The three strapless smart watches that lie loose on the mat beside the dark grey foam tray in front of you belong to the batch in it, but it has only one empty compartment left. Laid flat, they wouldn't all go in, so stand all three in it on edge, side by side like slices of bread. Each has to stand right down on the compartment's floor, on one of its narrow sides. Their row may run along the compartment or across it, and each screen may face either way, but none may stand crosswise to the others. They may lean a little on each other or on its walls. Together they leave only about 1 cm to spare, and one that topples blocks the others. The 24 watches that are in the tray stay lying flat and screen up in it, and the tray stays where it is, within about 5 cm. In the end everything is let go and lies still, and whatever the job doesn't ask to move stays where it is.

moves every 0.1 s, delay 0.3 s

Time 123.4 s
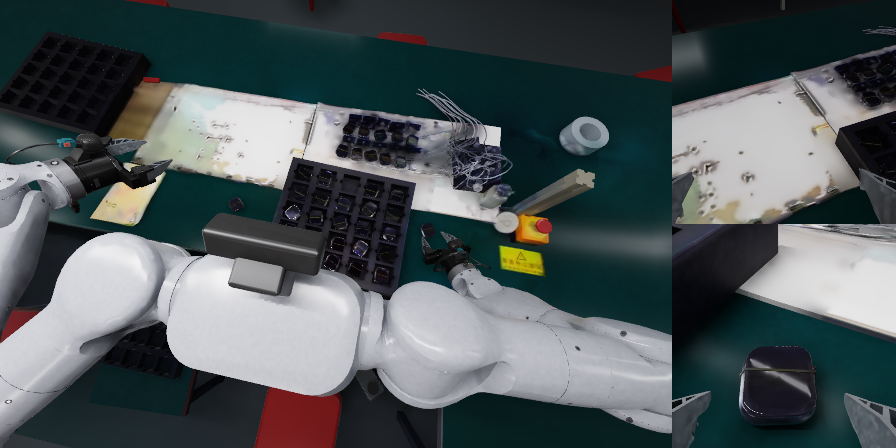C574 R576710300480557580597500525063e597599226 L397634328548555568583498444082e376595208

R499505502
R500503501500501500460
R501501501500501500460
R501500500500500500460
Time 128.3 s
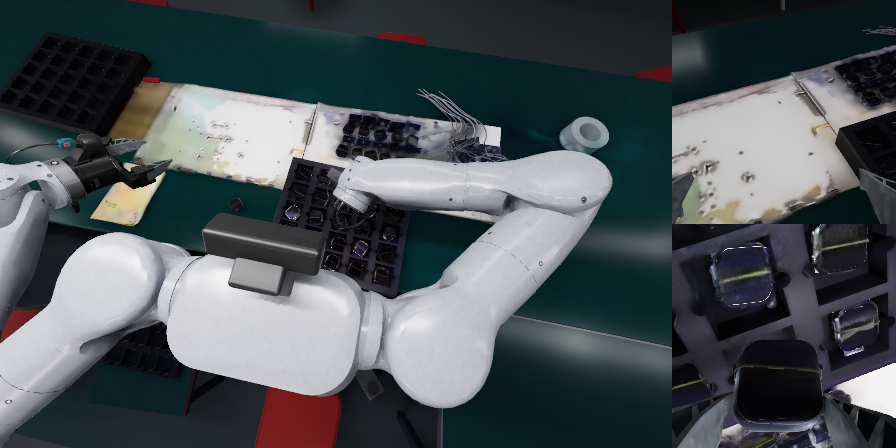C574 R508682332497590543412477542041e577590285 L397634328548555568583498444082e376595208

R501492512505494490490e485492509
R500497505502498496490e493496504
R500501501
hold
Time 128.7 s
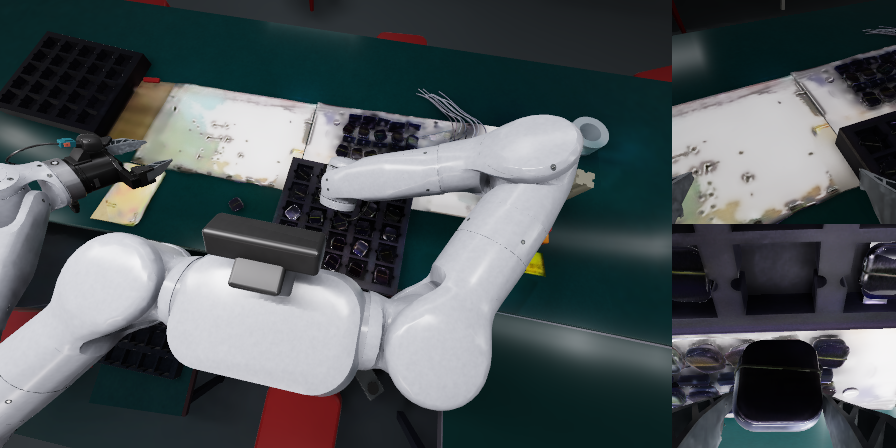C574 R510677341513581556403498525041e567584293 L397634328548555568583498444082e376595208

hold
hold
hold
R500505501
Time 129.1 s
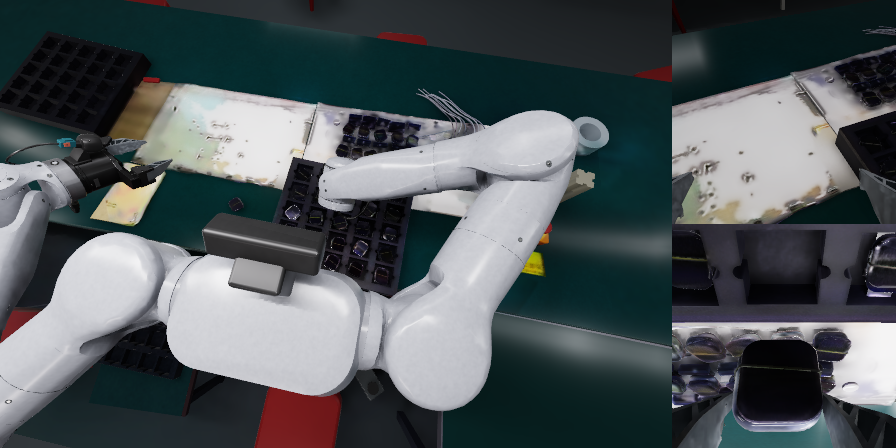C574 R511677342514580558403500524041e565583294 L397634328548555568583498444082e376595208

R501510502
R501513502
R501513502
R501513501
R501513501
R501513500
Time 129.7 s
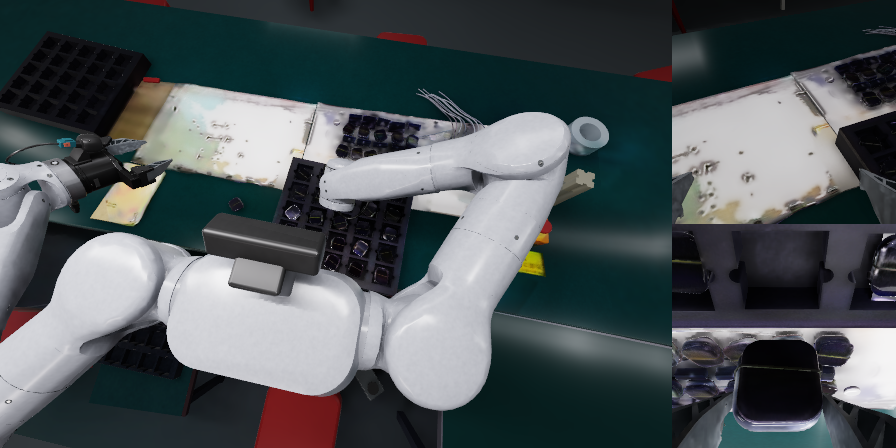C574 R511680343514580558403500524041e565585295 L397634328548555568583498444082e376595208

R501513500
R500513500
R500513499
R499513499
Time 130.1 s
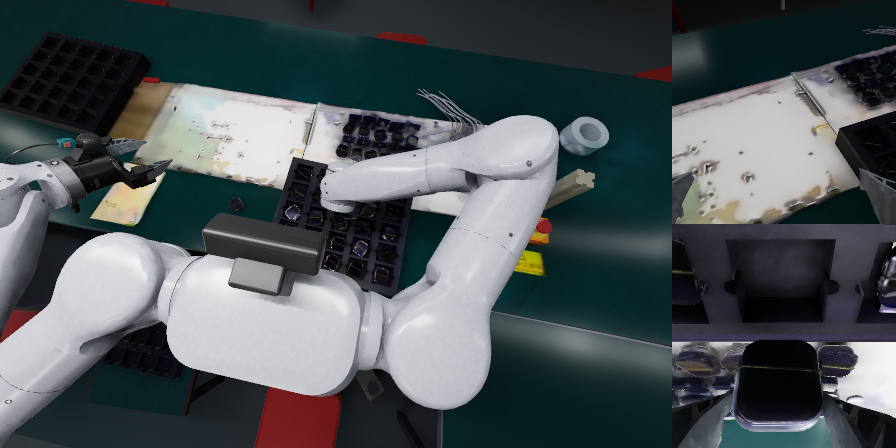C574 R511685344514580558403500524041e564588296 L397634328548555568583498444082e376595208

R500514498
R500513499
R500513499
R500513501
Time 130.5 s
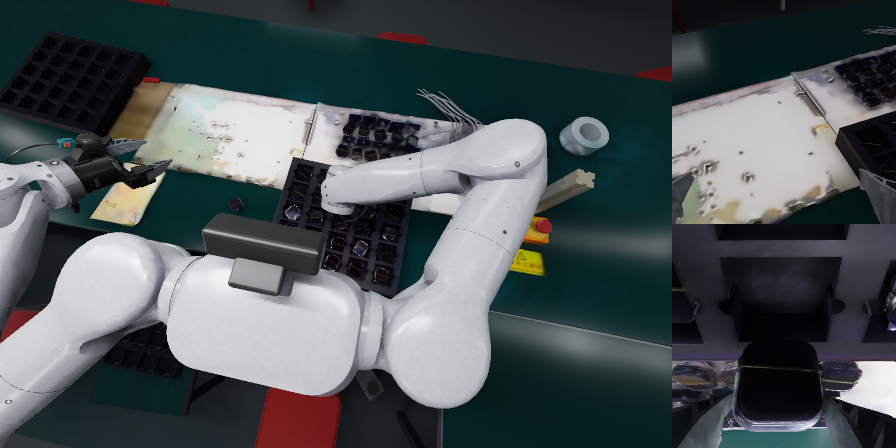C574 R511690344514580558403500525041e563591296 L397634328548555568583498444082e376595208

R500514501
R500512501
R500510501
R500508501
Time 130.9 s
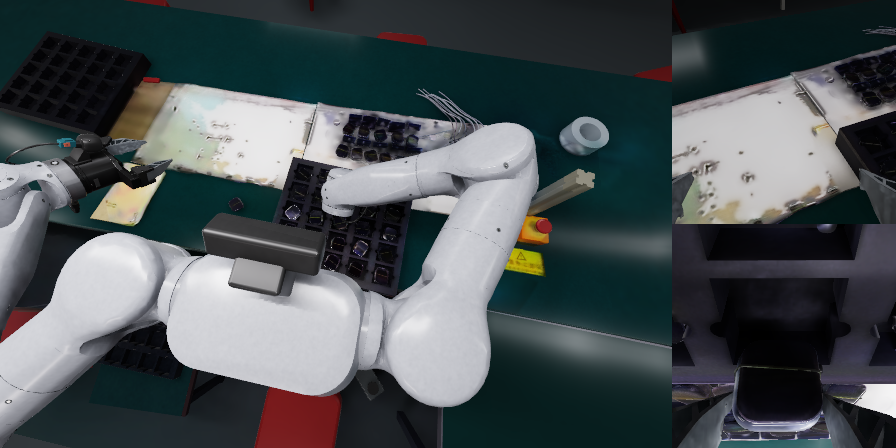C574 R512694345514580558403500524041e561594297 L397634328548555568583498444082e376595208

R501507500
R500506500
R500505499
R499503499499500500514
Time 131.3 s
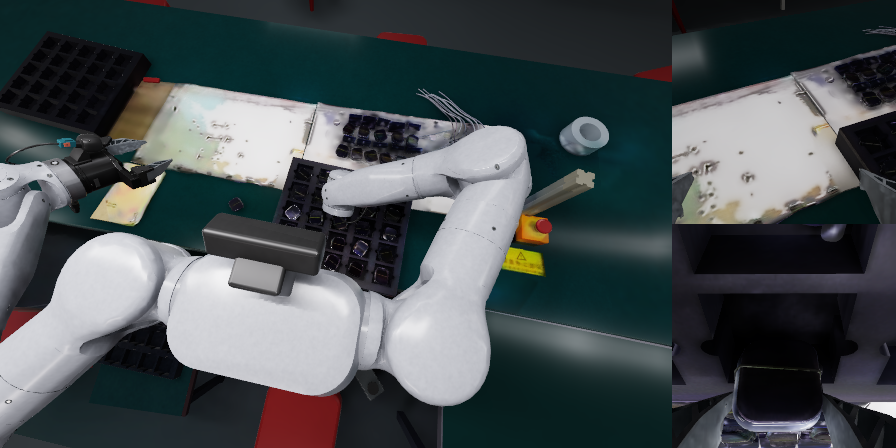C574 R512698346514580558403500525041e561596297 L397634328548555568583498444082e376595208

R500502499499500500513
R499501499500500500510
hold
hold
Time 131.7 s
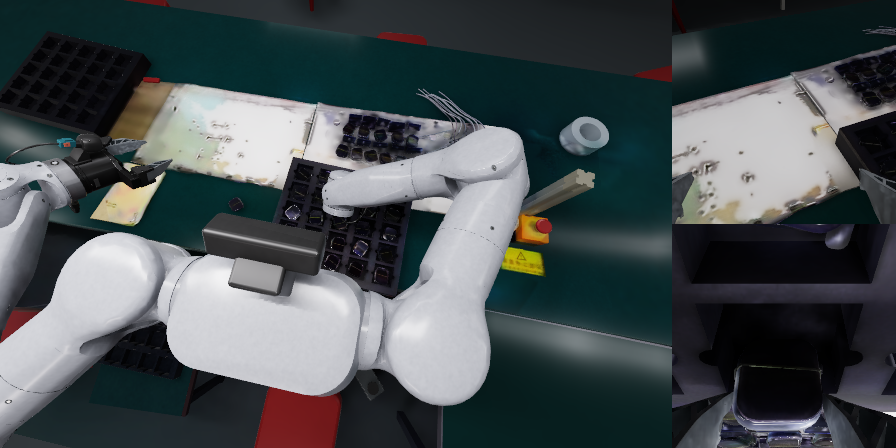C574 R512699346515581557403500525047e560597297 L397634328548555568583498444082e376595208

hold
R500486499500500500513
R500472500500500500513
R511464504501500500524
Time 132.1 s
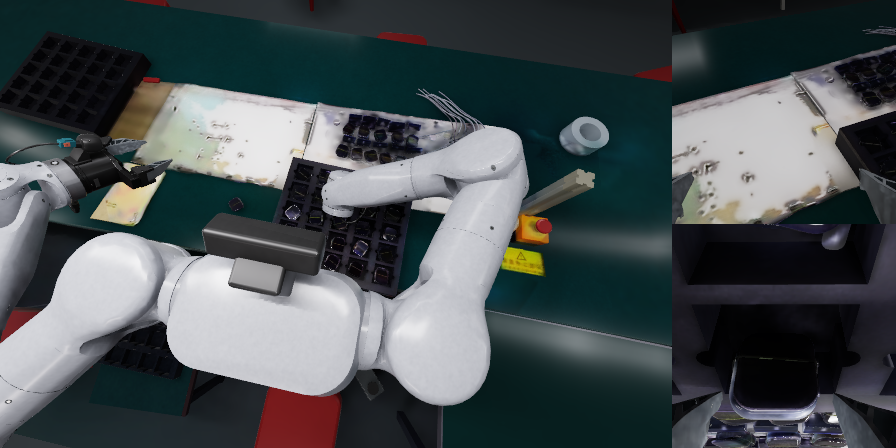C574 R512699346515581558403500525053e561596297 L397634328548555568583498444082e376595208

R523464505501500500518
R539465505501501500509
R548465506
R553465505
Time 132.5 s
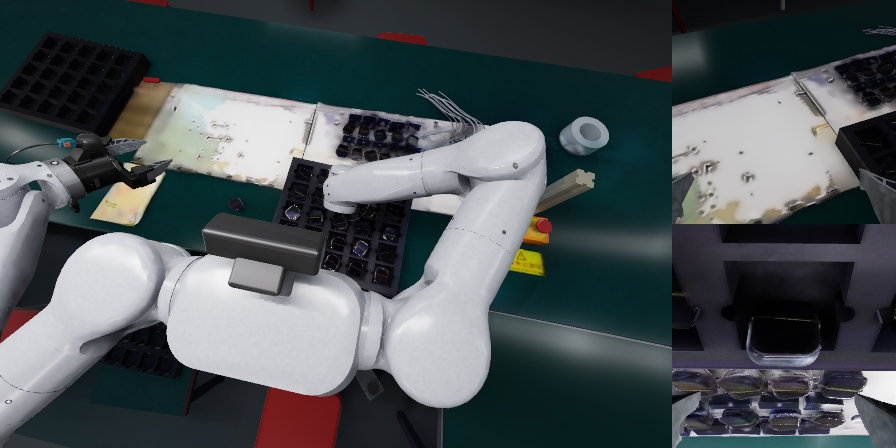C574 R514690345514581557403500524078e565590295 L397634328548555568583498444082e376595208

R553464506
R553464505
R553464505
R552464505
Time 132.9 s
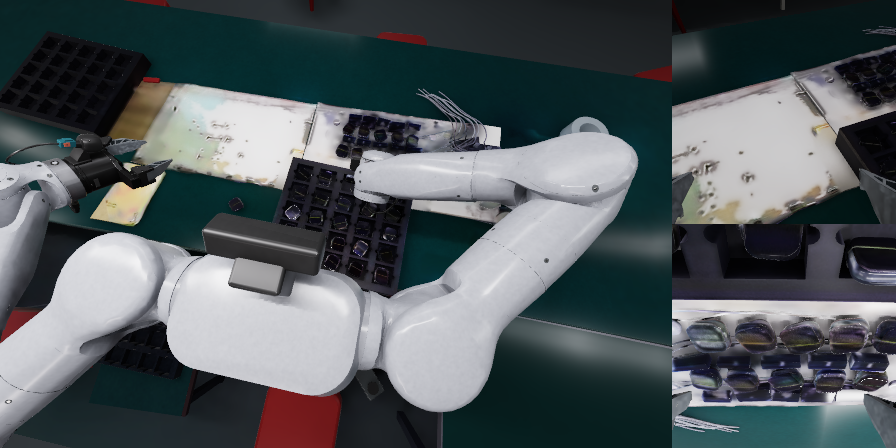C574 R532677346514581556403501523082e579580282 L397634328548555568583498444082e376595208

R552463506
R545468505
R537474505502502501500
R520485503
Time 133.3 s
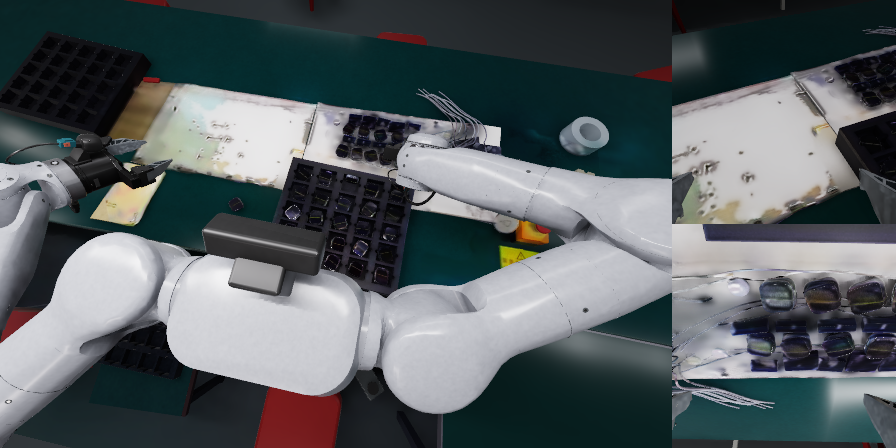C574 R552664347514582556403501523082e590575263 L397634328548555568583498444082e376595208

R508493503
R501498501
hold
hold
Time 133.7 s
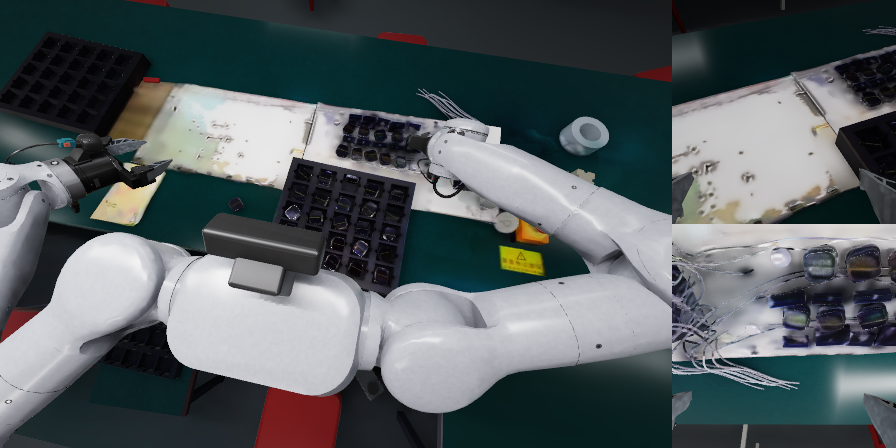C574 R563656348514581557403500524082e594575252 L397634328548555568583498444082e376595208

L497504500e501501499
L489515498501499501500e502503498
L480531494501497502500e505506495
L475547488500496502500e508509492
L476560480500497503500e509511491
L482571470499499503500e511513490
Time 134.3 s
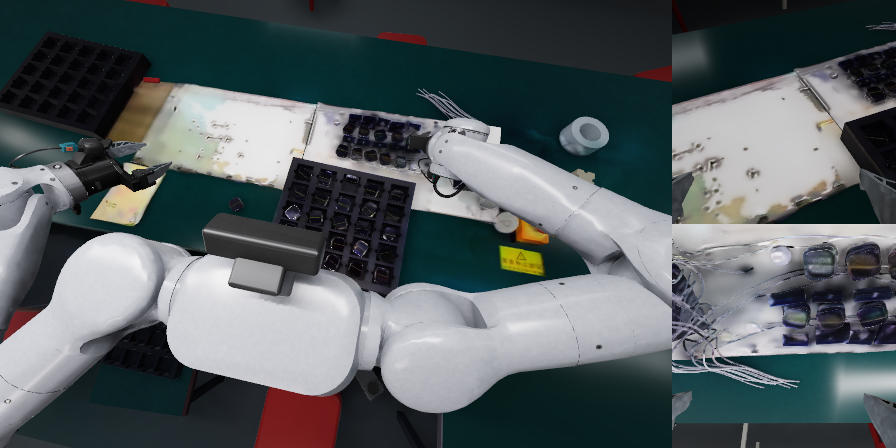C574 R563656348514581557403500524082e594575252 L394639328546555569583501444082e377596207

L492579459497501502500e512514490
L505580451496503500500e512514490
L518576446496506499500e513513491
L528567445495507498500e512512492
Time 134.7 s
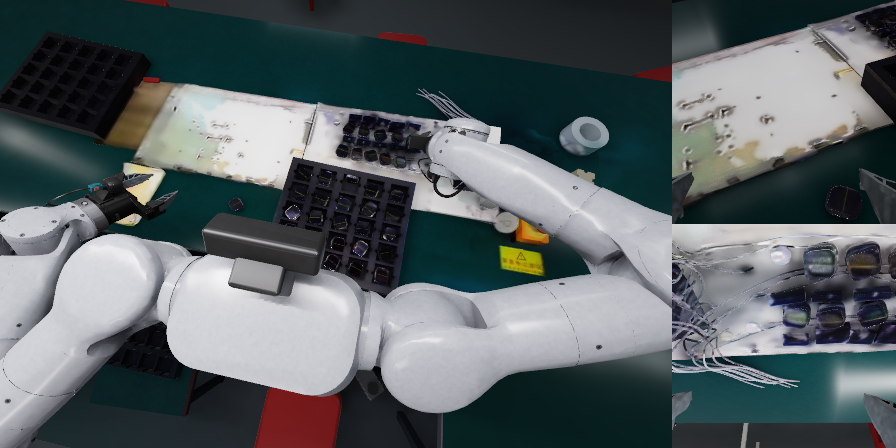C574 R563656348514581557403500524082e594575252 L386664318542558570583506445082e381600204

L532554450496507497500e511510493
L530538460497506497500e509508495
L519522475498504498500e505505497
L508508491e502503499
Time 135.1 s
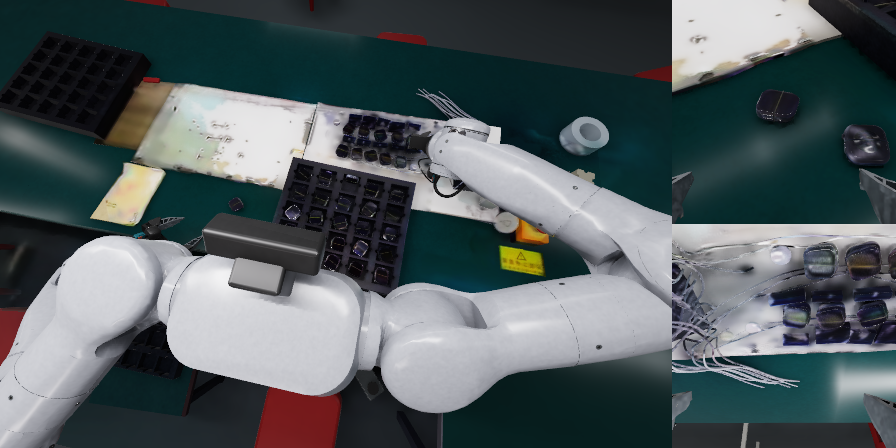C574 R563656348514581557403500524082e594575252 L394693297549562562577503436082e385605201

L502502499
L501501500
hold
hold
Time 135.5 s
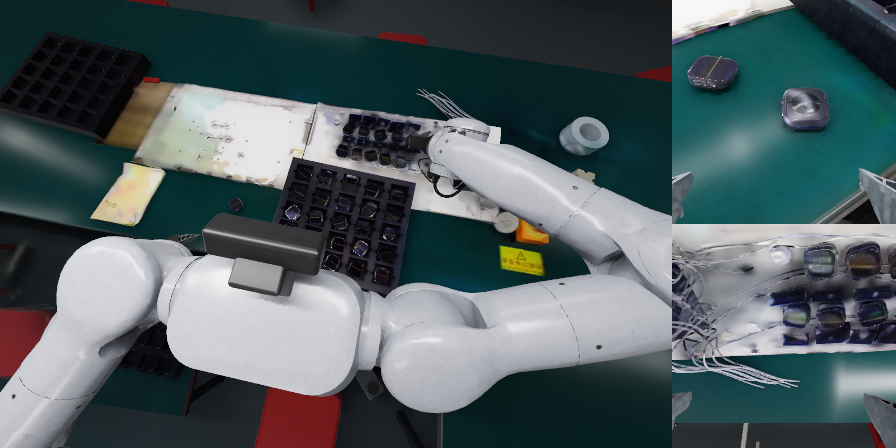C574 R563656348514581557403500524082e594575252 L400701288553562558574500432082e387607199

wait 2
L516506507501500498500e502509501
L546513522503500496500e506525503
L555510527504501496500e508528504
L534501517504501497500e504516503
L509499506
hold
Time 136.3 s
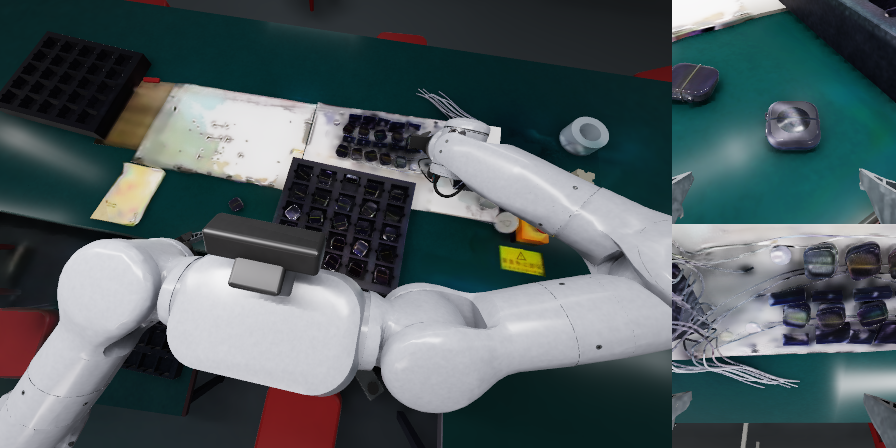C574 R563656348514581557403500524082e594575252 L411705293554560559574500432082e388611200

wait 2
L502505503500500500491
L504510505500500500491
L506512507500500500487
L506512507500500500491
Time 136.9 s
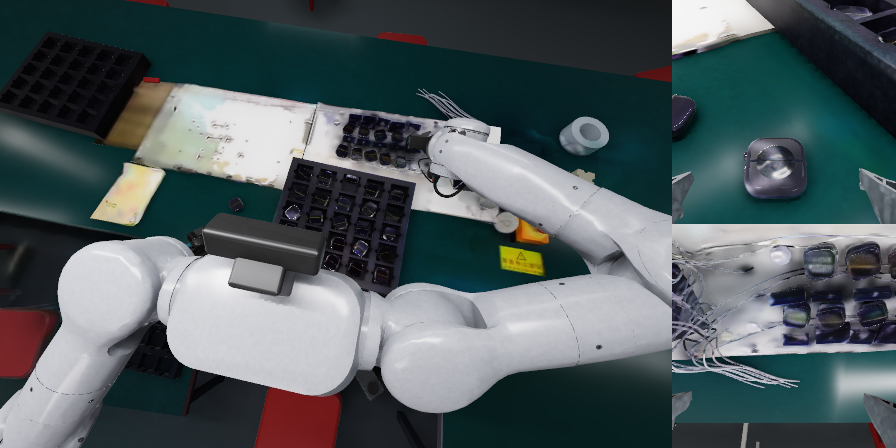C574 R563656348514581557403500524082e594575252 L416706296556557560573500432080e389615201

L505511507500500500490
L505511506499500500494
L504510505
L503508505
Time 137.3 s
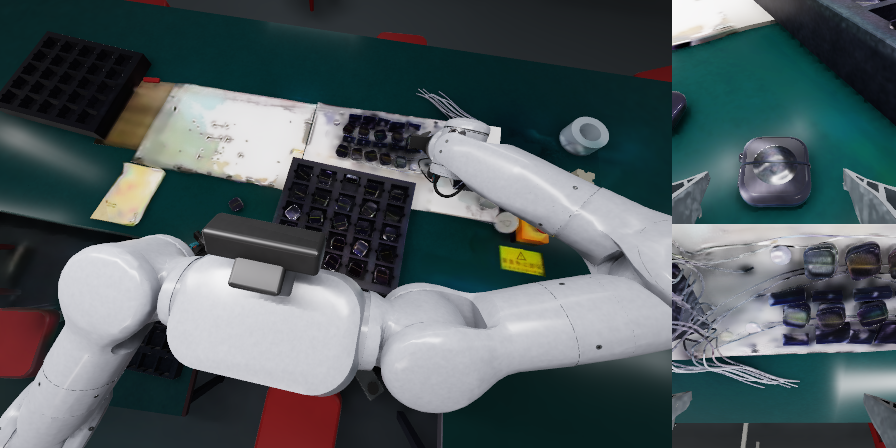C574 R563656348514581557403500524082e594575252 L418710298556557561574500432065e389619203

L502506503
L502505502
L501503501500500500460
L500501501500500500460
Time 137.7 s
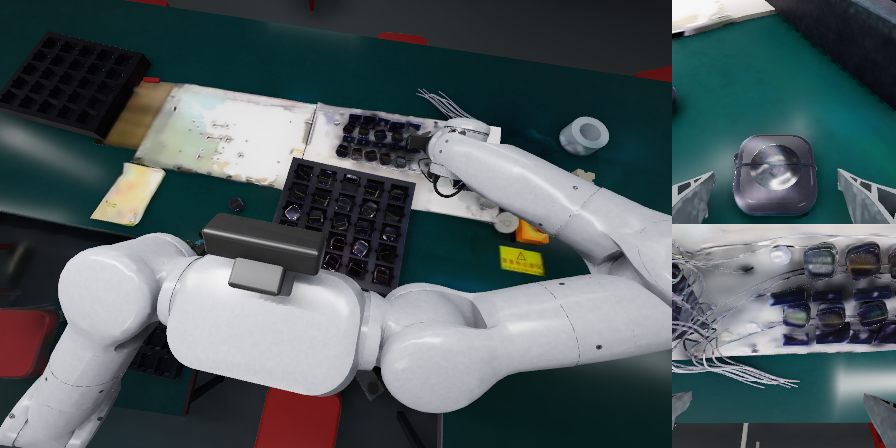C574 R563656348514581557403500524082e594575252 L420714300556557560574500432061e389623205

L499500500500500500460
L499500500500500500460
L500500500500500500460
L500500500500500500460
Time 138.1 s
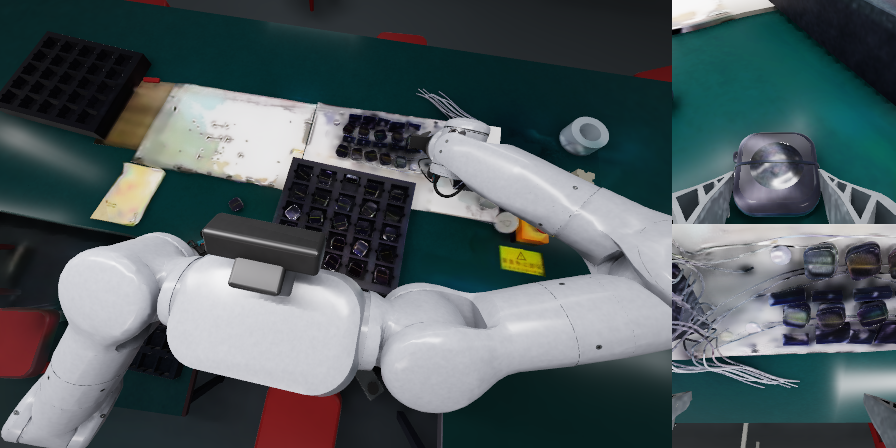C574 R563656348514581557403500524082e594575252 L420715300556557560574500432041e390624205

L500490500
L500480500
L504474504497494495490
L509474507494489490490
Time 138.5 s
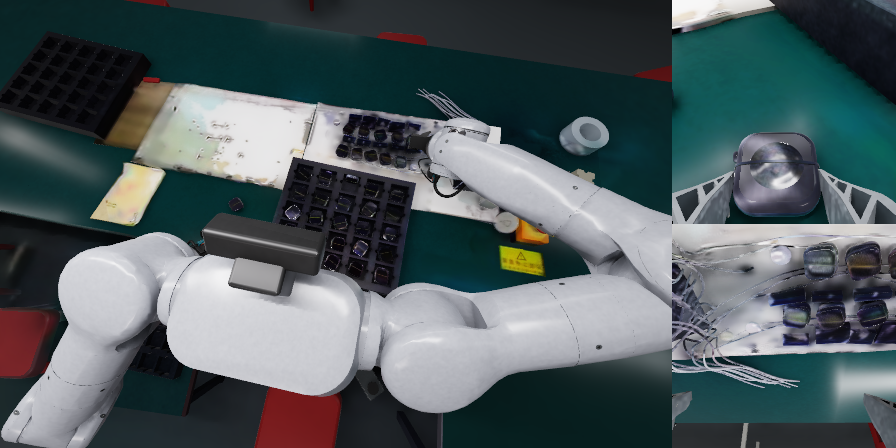C574 R563656348514581557403500524082e594575252 L420714300556557560574500432041e390623205

L514478511494487488490
L517482514494487488490
L511489509497492493490
L505495504500498498490
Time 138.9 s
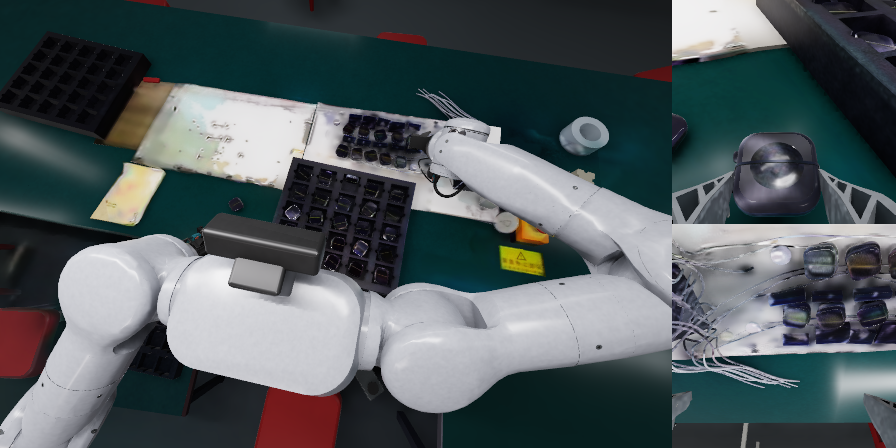C574 R563656348514581557403500524082e594575252 L423705303554555563580488441041e391620202

hold
hold
hold
Le499500501
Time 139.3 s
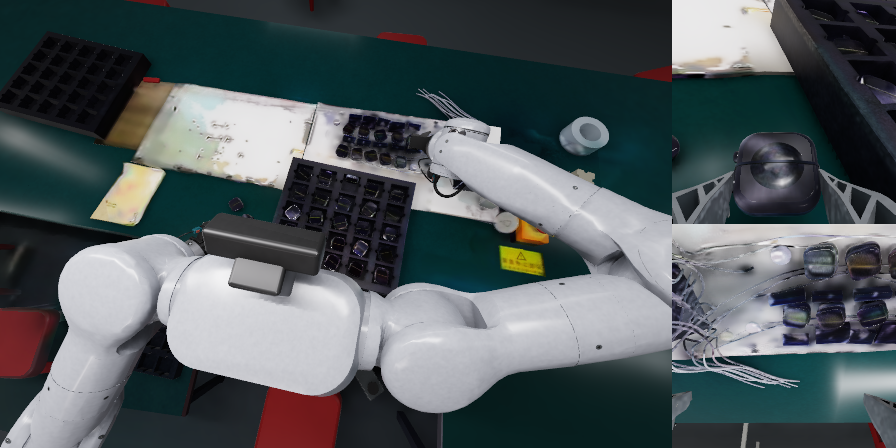C574 R563656348514581557403500524082e594575252 L426702306553554566584479449041e394621200

L500500500500503501490e496499503
L499501499500506503490e490498506
L495502500499508506490e485496509
L493503499499511508490e480494513
L492502499499514510490e476492517
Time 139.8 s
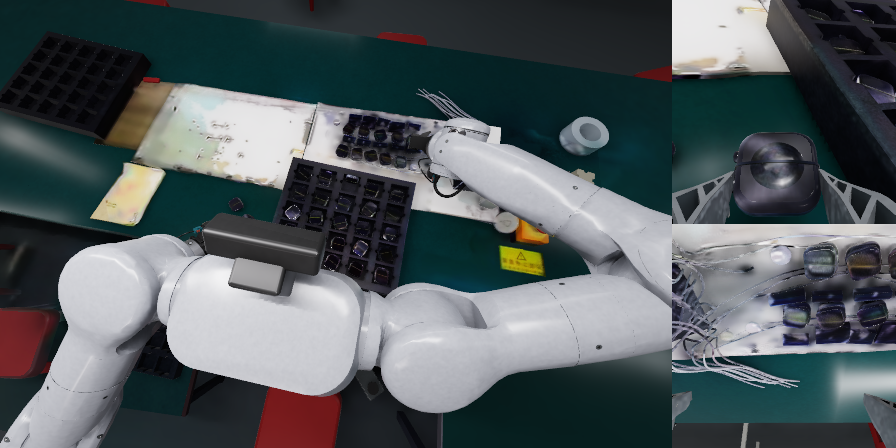C574 R563656348514581557403500524082e594575252 L426701306554554564583480447041e392621201

L490503499499517511490e473490521
L489503500499519512490e470488525
L487503501499520514490e469486530
L486503503499522516490e469484534
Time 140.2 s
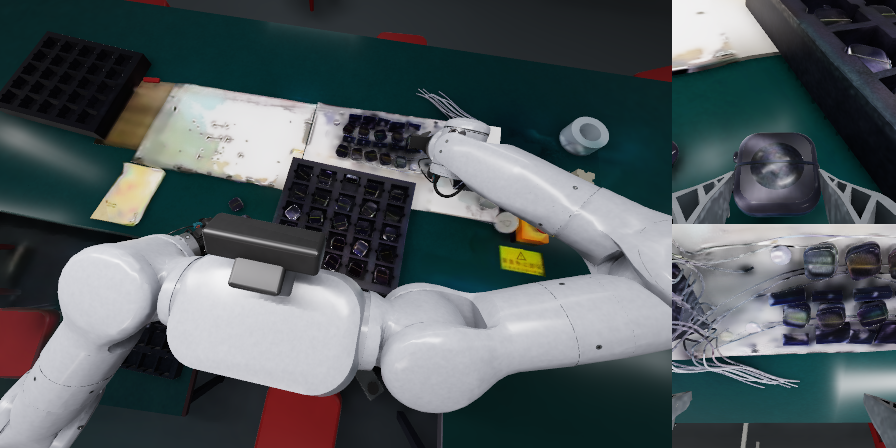C574 R563656348514581557403500524082e594575252 L424702305558561554574488434041e384618207

L485501506499523517490e470483539
L485499510499525517490e471482544
L485498513500526518490e474480550
L484497518501526520490e477479554
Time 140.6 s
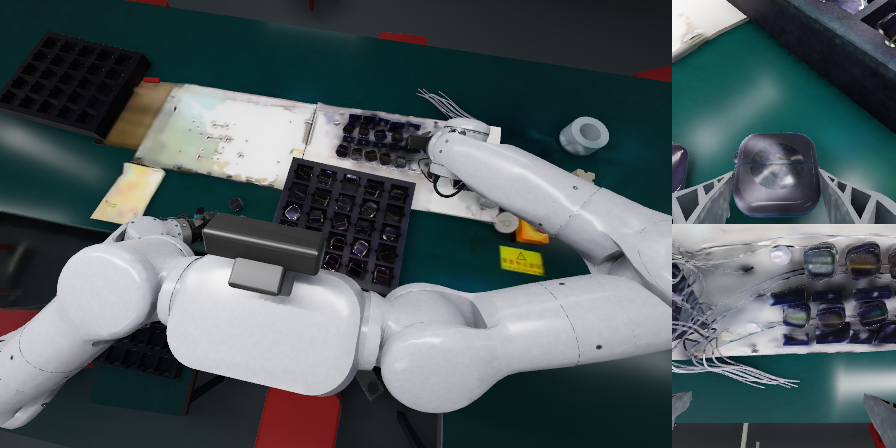C574 R563656348514581557403500524082e594575252 L419704306557574535553500415041e372613220

L487495521501527520490e482478558
L492492527502528520490e488478562
L495490531502528520490e494478564
L500488534503529520490e501478566
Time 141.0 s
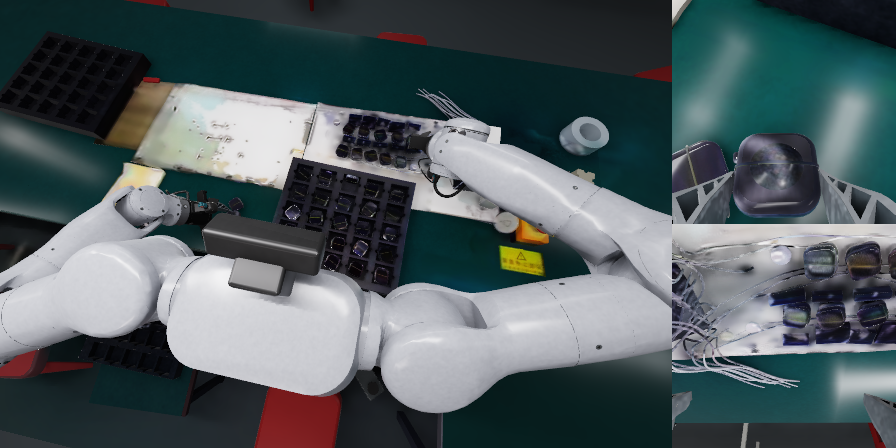C574 R563656348514581557403500524082e594575252 L413703312544588516517510402041e363605240

L507486539506529520490e507478566
L515483541507528519490e515478565
L525484537506528517490e522481564
L532482539508528517490e528481562
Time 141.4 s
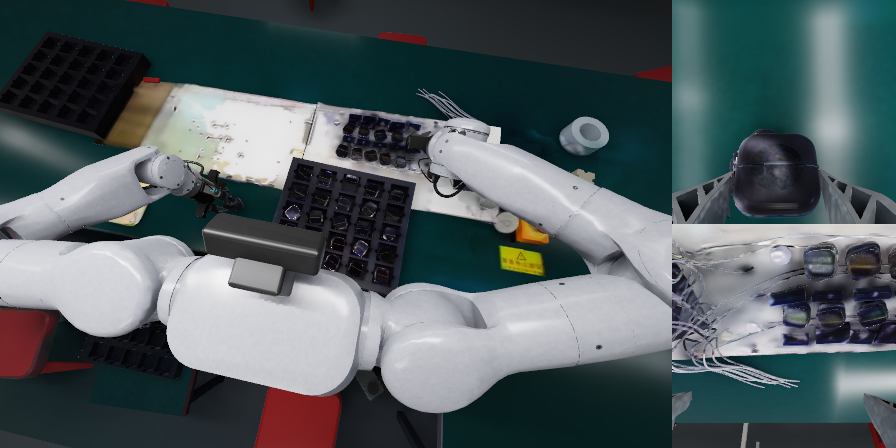C574 R563656348514581557403500524082e594575252 L411699325521598507473512404041e361596265

L540481539509528516490e535483559
L548482533509528514490e540485555
L555483529510526512490e545487550
L561484523510525511490e549490545
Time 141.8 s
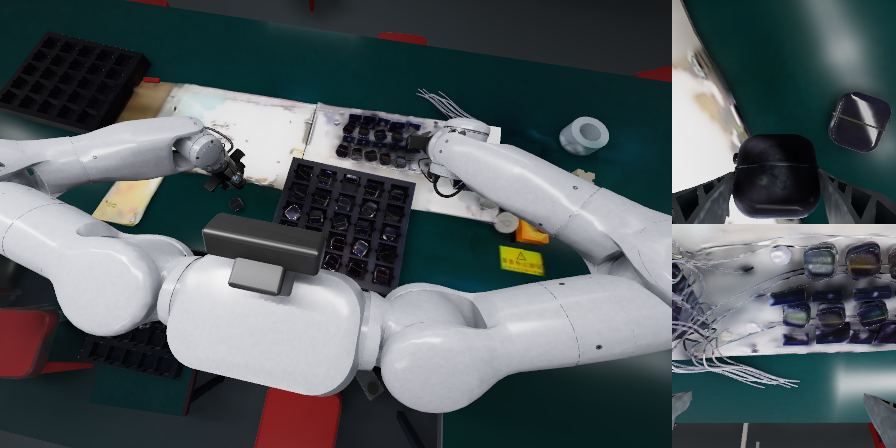C574 R563656348514581557403500524082e594575252 L421692341499599513435509424041e370588290

L566484516510525509490e552492540
L570485509510525507490e553494534
L571486502509523506490e554496528
L571488494508522505490e554497523
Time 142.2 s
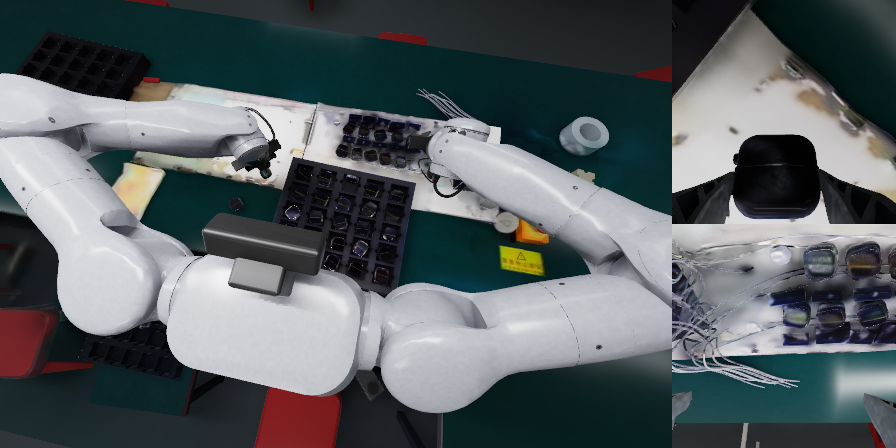C574 R563656348514581557403500524082e594575252 L443684352489595530411505454041e388583310

L569489489509521503490e552498518
L565490484508519502490e549500513
L561492479506518501490e546501509
L556493477506516500490e543501506
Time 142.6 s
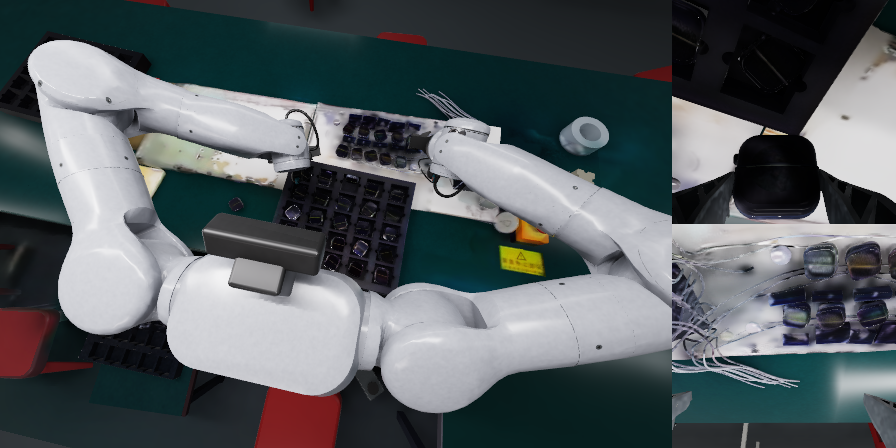C574 R563656348514581557403500524082e594575252 L471678353494589546401501485041e409581321

L549494477505514500490e539502503
L543495476504512500490e534502501
L536495479503510499490e528502500
L529497482502508499490e522502499
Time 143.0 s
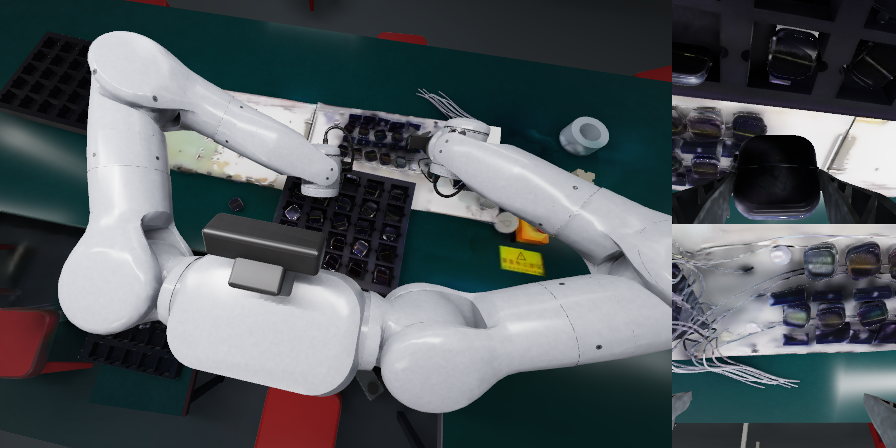C574 R563656348514581557403500524082e594575252 L494674345505584555400500509041e426580324

L520498487502505499490e516502499
L512499491501503500490e509502499
L505500496e503501500
L503500499
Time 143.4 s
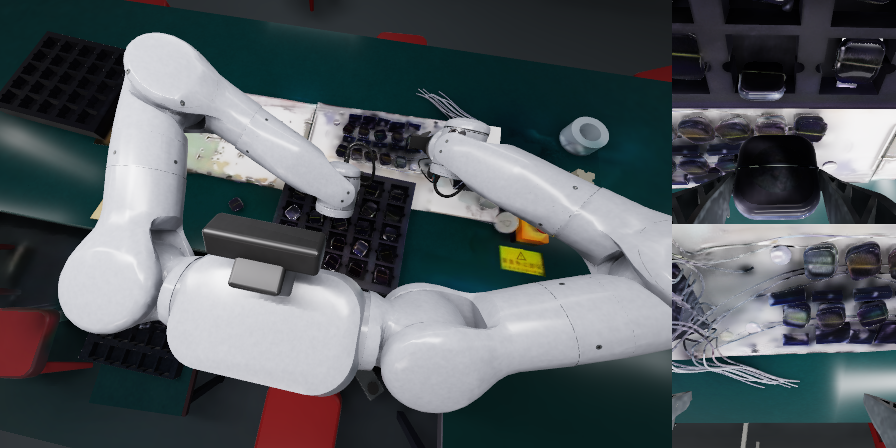C574 R563656348514581557403500524082e594575252 L507672338513581557402500522041e437581324

hold
hold
hold
hold
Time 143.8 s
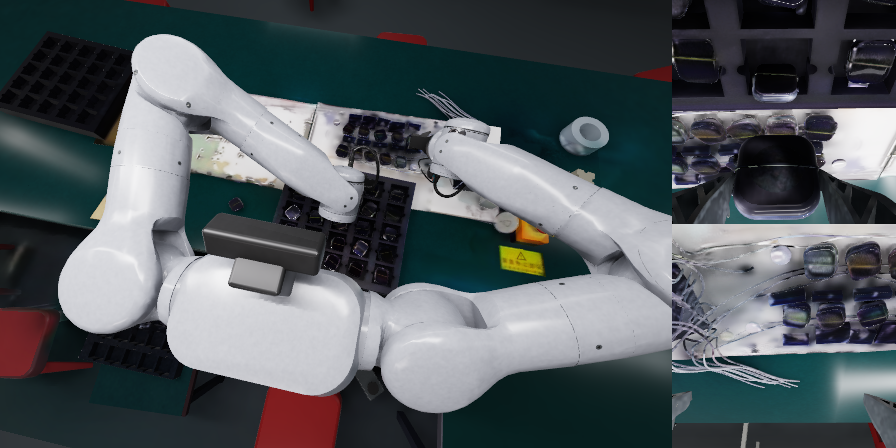C574 R563656348514581557403500524082e594575252 L509672337513581558403499523041e439581324

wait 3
L500505501
L500510503
L499513504
L499513505
L499514505
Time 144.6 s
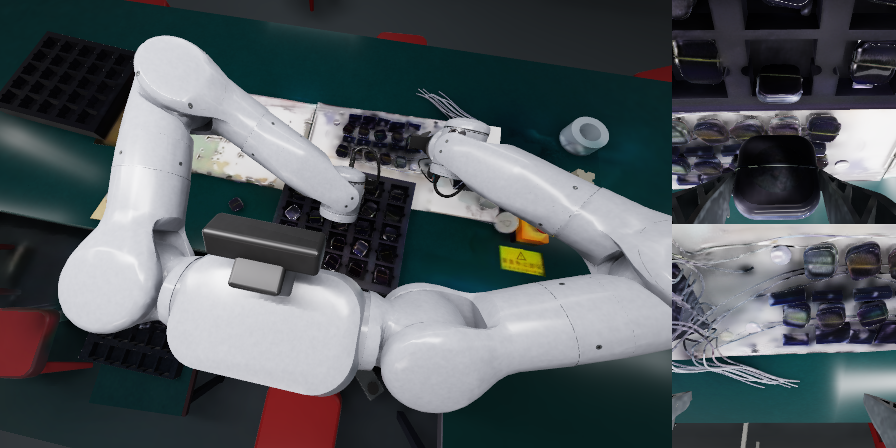C574 R563656348514581557403500524082e594575252 L509673337514581557403500524041e439582324

L498514504
L498513503e505503500
L499513503e505503500
L499512504
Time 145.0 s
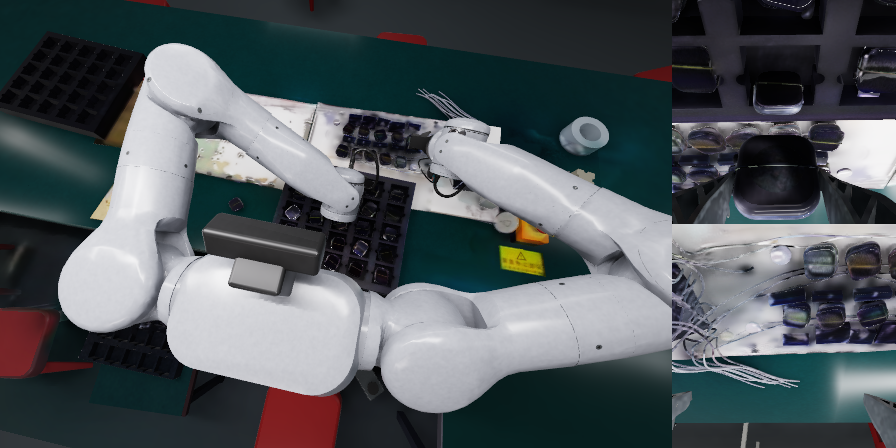C574 R563656348514581557403500524082e594575252 L510678339514581557403500524041e440585324

L499513504
L499513503
L499513502
L499513501
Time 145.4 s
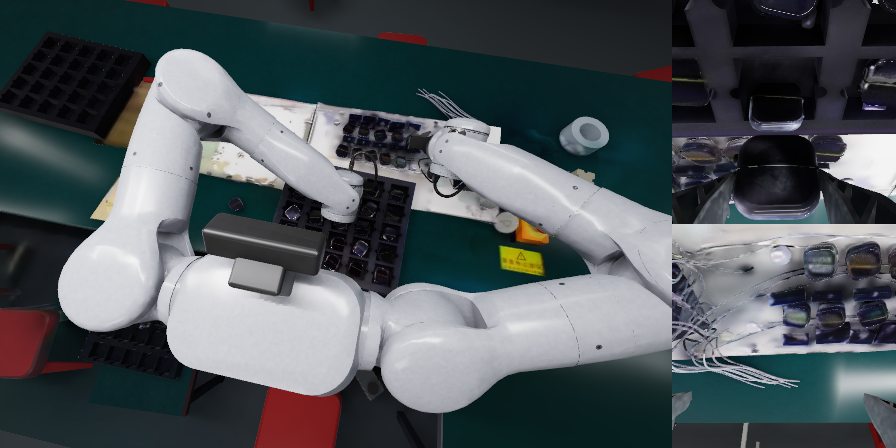C574 R563656348514581557403500524082e594575252 L510683340514581557403500524041e442587324

L498513501
L498513500
L499513500
L499513500
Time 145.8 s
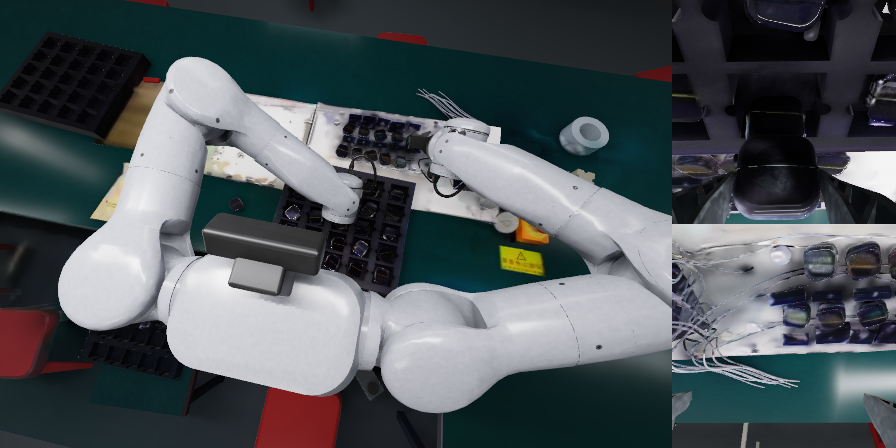C574 R563656348514581557403500524082e594575252 L510688340514581557403500524041e443590324

L499513501
L499514502
L500513503
L499511504
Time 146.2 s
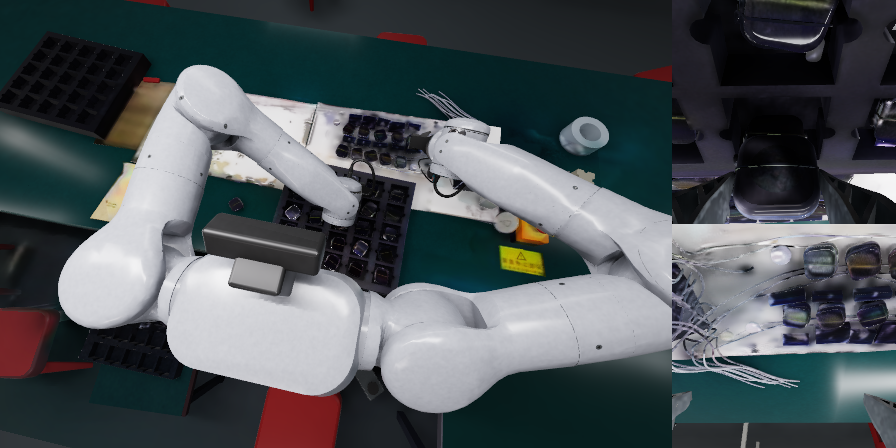C574 R563656348514581557403500524082e594575252 L510693340514581557403500524041e444593324

L499509503
L499508502
L500507502
L499505502
